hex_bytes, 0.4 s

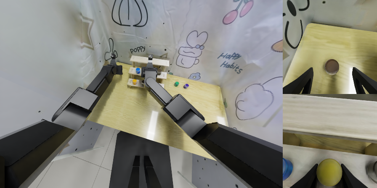R 59 436 431, 5 64 77, 100 0 -6, 34. L -189 486 507, 9 64 77, 99 0 -12, 59. Base. Camera 573, 1 88 48, 100 -1 0

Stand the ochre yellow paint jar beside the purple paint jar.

82880B7567EA7A7814B79800800800800800800663800800800
